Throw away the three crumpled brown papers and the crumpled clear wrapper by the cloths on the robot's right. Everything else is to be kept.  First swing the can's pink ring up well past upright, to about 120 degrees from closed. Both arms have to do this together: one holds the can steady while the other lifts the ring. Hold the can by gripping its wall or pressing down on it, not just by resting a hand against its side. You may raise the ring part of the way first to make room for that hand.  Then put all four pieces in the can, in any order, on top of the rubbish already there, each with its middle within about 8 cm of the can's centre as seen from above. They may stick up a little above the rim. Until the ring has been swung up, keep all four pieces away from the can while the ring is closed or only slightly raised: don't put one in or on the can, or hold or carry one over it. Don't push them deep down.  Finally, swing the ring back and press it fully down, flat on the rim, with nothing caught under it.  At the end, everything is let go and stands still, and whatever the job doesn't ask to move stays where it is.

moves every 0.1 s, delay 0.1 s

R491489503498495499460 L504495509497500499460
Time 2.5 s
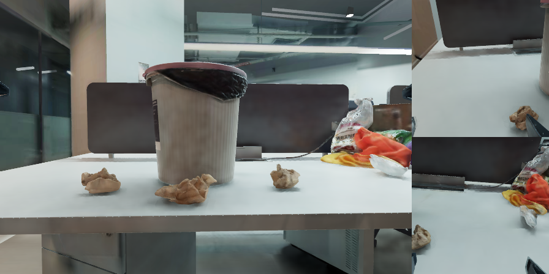C502 R576490324503505600600497497088 L422489327499504600600500501088

R481477506497490498460 L508490519495501498460
R483476505499491498460 L504485515499500498474
R483476505499491498467 L503481514501499497494
R479474507497489497479 L506485517498499497500
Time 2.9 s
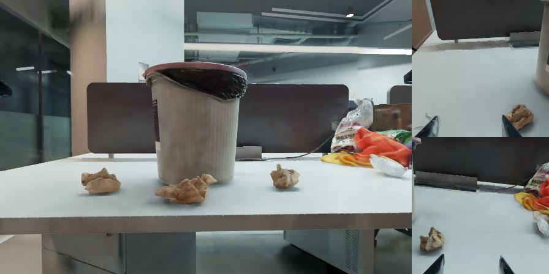C502 R571485325494509599600496506037 L424488332501511599600499499049

R477470507498488497492 L506484518497499497500
R475473508497488497500 L507482522497499497500
R473476509496487497500 L509482526495500496500
R470477510496486497500 L511482528494500496500
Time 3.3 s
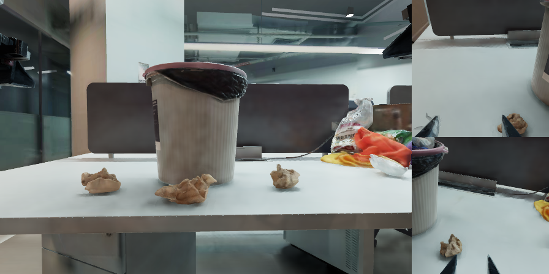C502 R562475329480514597598494521023 L427484339502519598600496499048

R469478511496486497500 L512482527494500496500
R467481512496486497500 L512485527493500496500
R467483513497487497500 L512487527492500496500
R466486514497487497500 L512487527492500496500
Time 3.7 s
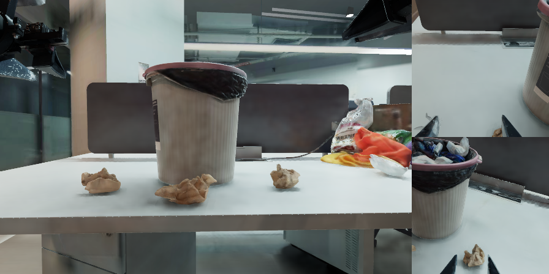C502 R550468333464522591592493539023 L433478350504527596600491498048

R466487514497487497500 L512487526492500496500
R466488514497487498500 L512487526492500496500
R465487514497486498500 L512487526492500496500
R465487514497486498500 L512488526492500496500
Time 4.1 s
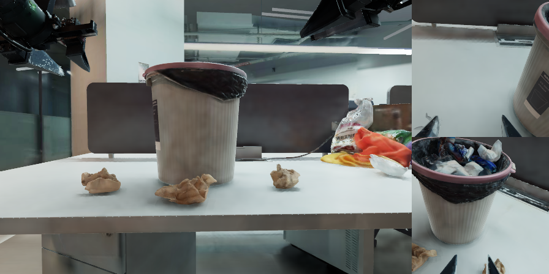C502 R538465339450529582584493554023 L438473361506537593599486499048

R465487513497486497500 L513488526491501496500
R465488513497487497500 L514488525491501496500
R465489513496487497500 L514488525491501496500
R466489513496486498500 L514489525491501496500
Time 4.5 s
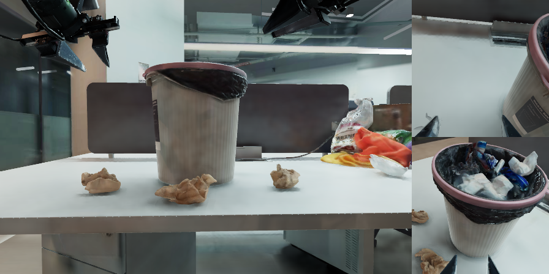C502 R524461346438535570573494568023 L443468372509546588598481500048

R466488512497486498500 L514489525491501496500
R465489512497486498500 L514489525491501496500
R465489511496486497500 L514489524491501496500
R465490512496486497500 L513490522491501496500
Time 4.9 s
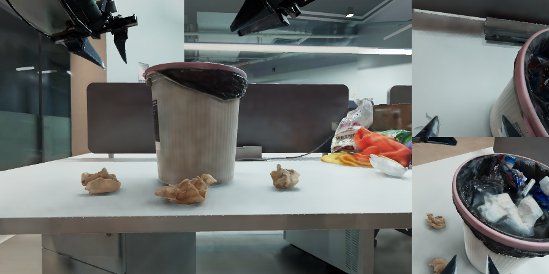C502 R511458352428540557561496579023 L448463383512555583597476501048

R467491511496486497500 L512491520492501497500
R479495505497491498500 L508495511494501498500
R482497503498492499500 L503499502497500499500
R481496505498491499500 L501500498
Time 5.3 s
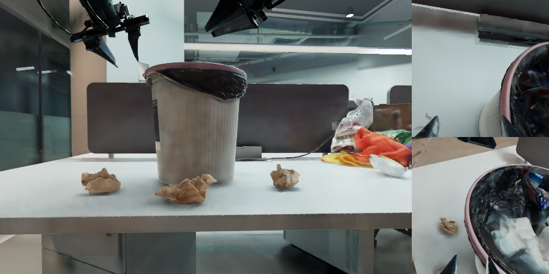C502 R501456356423545545550499587023 L452460390515561578596473502048

R480496506498491499500 L501498499
R485498503498493499500 L500498499
R488498502499494500500 L500498499
R489497502499495500500 L500498499
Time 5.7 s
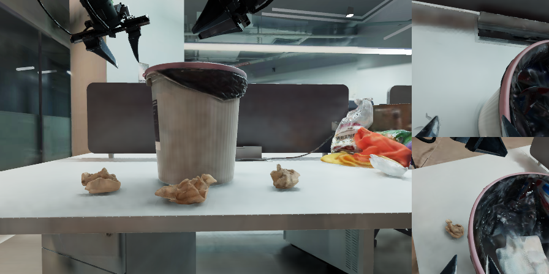C502 R495456360420548537542501591023 L452460390515561577596473502048

R490498501499496500500 L500498499
R491498500499496500500 L500498499
R492497500500496500500 L500498499
R492497501500496500500
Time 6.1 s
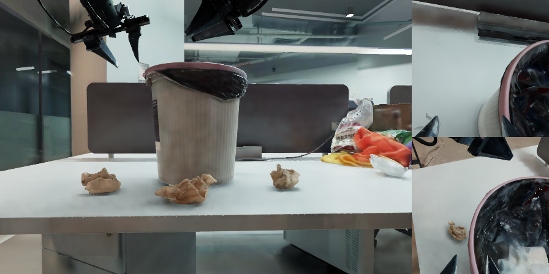C502 R492456361419549533539502592023 L452460390516561577596473502048

R491497500499495500500 L499498499
R494497499499496500500 L499498499
R497497497 L499498499
R498496497 L499498499
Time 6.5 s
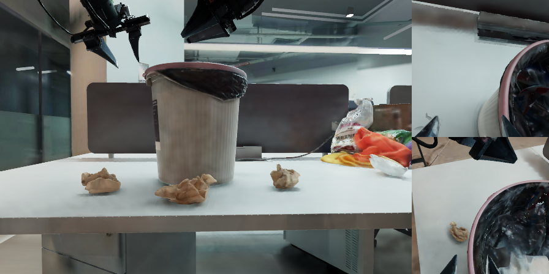C502 R490457362419550530536503593023 L452460390516561577596473502048

R498496497
R498497497
R498497497
R499497497
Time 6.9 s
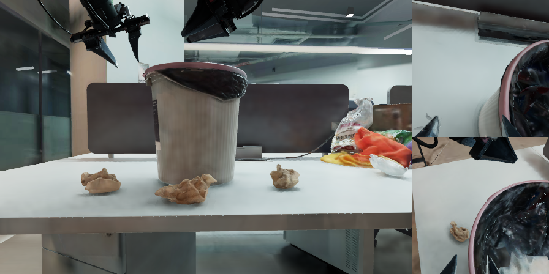C502 R490456362419550530536503593023 L452460390515561577596473502048

R499497497
R498497497
R498496497
R499496498
R499496498
R499496497
R499496497
R493501500
R487506503501500501500
R483510506
R484511507
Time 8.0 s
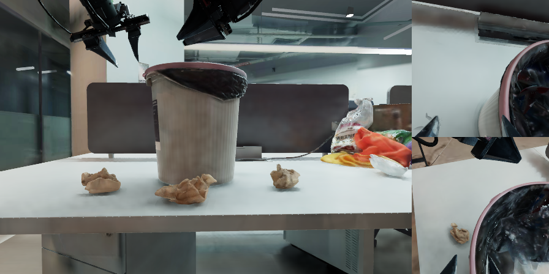C502 R487459363418550529535502594023 L452460390515561578596473502048

R490506506
R492505504
R492504504
R491505503501501501500
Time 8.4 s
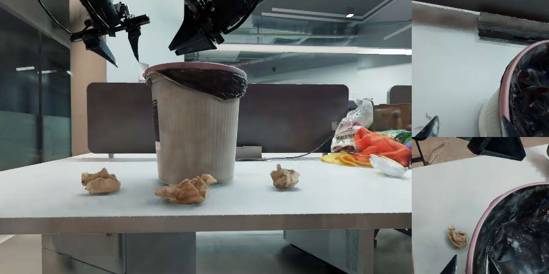C502 R483462365418550530535502594023 L452460390515561578596473502048

R494503502
R497502502
R498503502
R498504501
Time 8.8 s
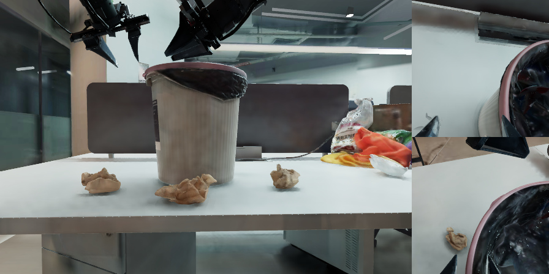C502 R481465365418549530536502593023 L452460390515561578596473502048

R499503501
R499502500
R499501500
hold
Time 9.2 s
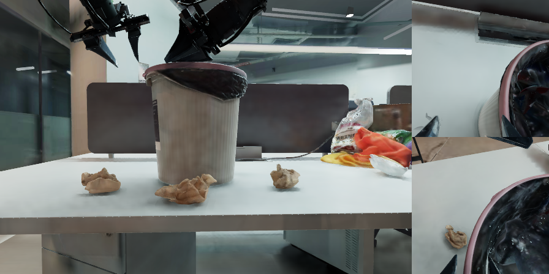C502 R481468365419550530536502593023 L452460390515561578596473502048

R499496500
R499496500
R499496500
R499495500
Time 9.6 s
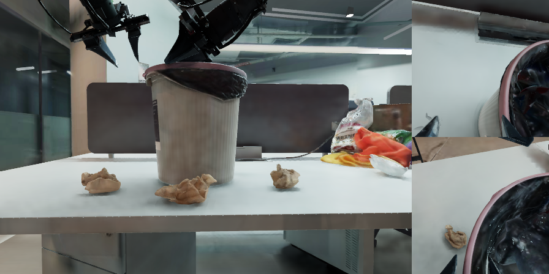C502 R481469366419550530536502593023 L452460390515561578596473502048

R499495500
R499496500
R499496500
R499495500
R499496499
R499496499
R499495500
R499495500
R499495500
R500496500501500501477
R500497499501501501477
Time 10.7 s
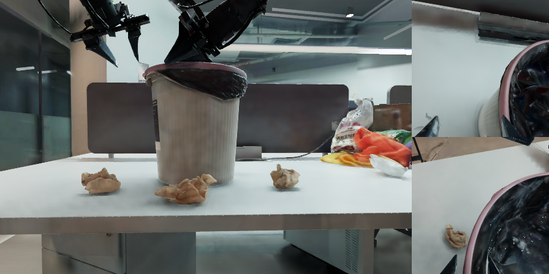C502 R481469365418549530536502593017 L452460390515561578596473502048

R500497500500501500490
R500497500500501500490
R500497500500500500490
R500497500
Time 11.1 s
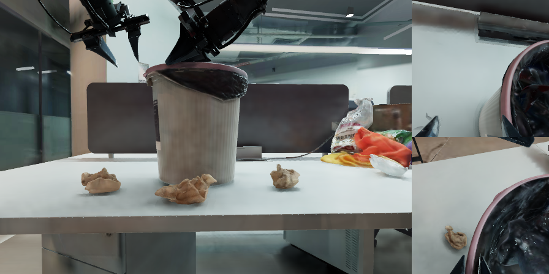C502 R481469365418549530536502593011 L452460390515561578596473502048

R500497500
R500497500
R500497499
R500497499
R500497500
R500497500
R500497500
R501497500
R501498499
R501491500499500503490
R501484500498500507490
R502471499495500513490
R505461500493500517490
R508456502492500520490
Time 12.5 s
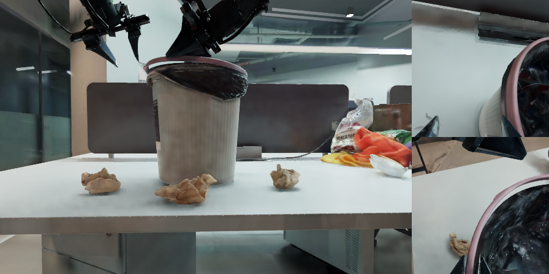C502 R481463366414543529536509593011 L452460390515561578596473502048

R511455503492500520490
R508468503494500514490
R510469503494501514490
R514465505493501516490
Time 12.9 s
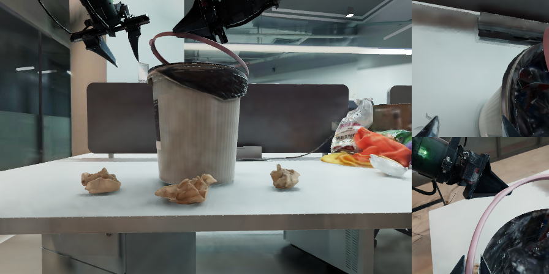C502 R484451367407526526532524591011 L452460390515561578596473502048

R511471503495500513490
R514472505495501513490
R518468507494501516490
R521465508493501518490 L510503507
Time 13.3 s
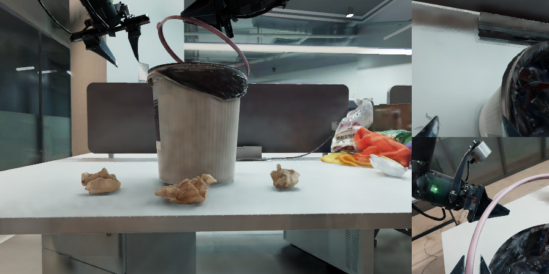C502 R488441369404512525527536589011 L452460390515561578596473502048

R521468508493501517490 L520506513500502500500
R513479505496501510490 L528511517
R507488502498501505490 L525514517
R502494501 L518509512500501500500
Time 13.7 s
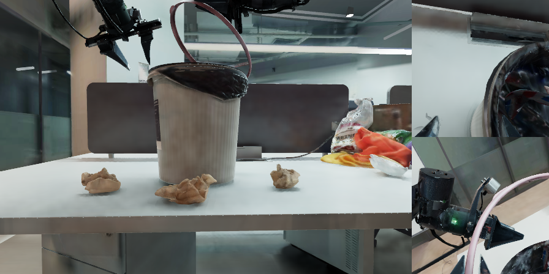C502 R494433372403497524520546586010 L459462394517561577596473500048

R501496501 L512510509
R501497501 L509511508
R501496501 L509512507
R501497501 L507512505
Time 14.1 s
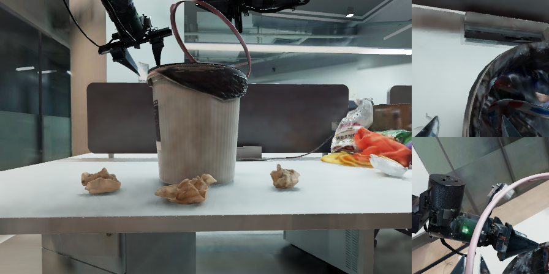C502 R494432372403497524520547586010 L464464397518561578596473499048

R501497501 L505512503
R501497501 L503512502
R501497501 L503513502
R501497501 L503511502
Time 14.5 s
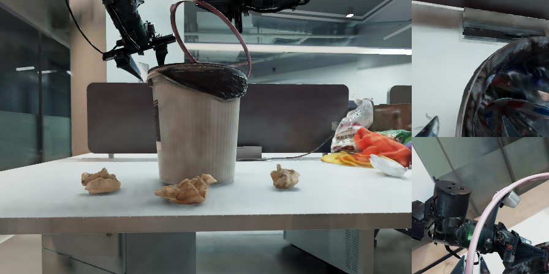C502 R494432372403497524520547586010 L466468397517561577596473499048

R501497501 L503509502
R501497501 L502508502
R501498500 L501505502500500500460
R501498500 L501503501500500500460
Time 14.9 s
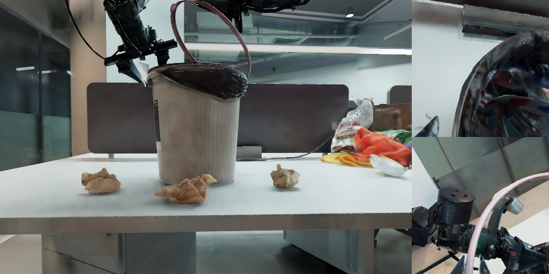C502 R494432372403496524520547586010 L467470397517561577596473499041

R501498500 L501503501500500500466
R501498500 L503503500500501499484
R501498500 L504503500499502499484
R500498500 L504503500499502499484
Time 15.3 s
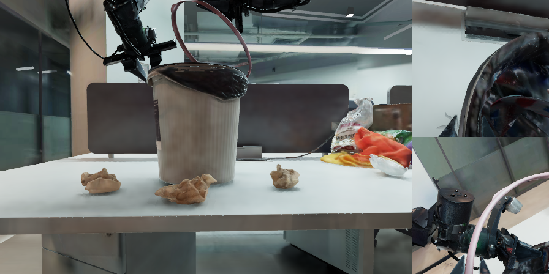C502 R495432372403496525520547586010 L466470398516561578597474501017

L504503500
L503503500
R501498501 L503503500
R501498501 L503503500
L503503500
L503503500
L503503500
L503503500
L503503500
L503502500
L503502499
L502502499
L502502499
R507493502498500504490 L502503499
R513486505496500509490 L502504499
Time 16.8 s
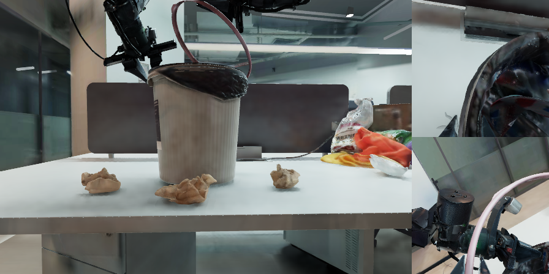C502 R495432372403496526521548585010 L466470398516561578597474500017

R522479508494500515490 L503504499
R526477510493499518491 L503504499
R529478511493499519491 L502503499
R530480512493499519491 L502503499
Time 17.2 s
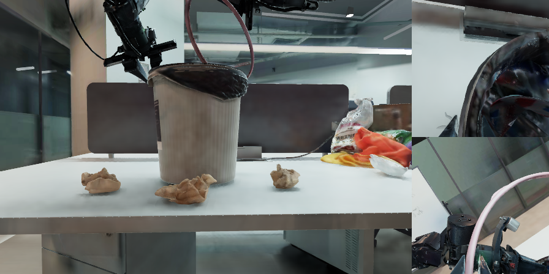C502 R504424376406481528512558581010 L466470398517561578596473500017

R532483513493499520491 L502504498
R534485514492500520491 L502504498
R535487515492500520491 L502504499
R536489516492500520491 L501504498
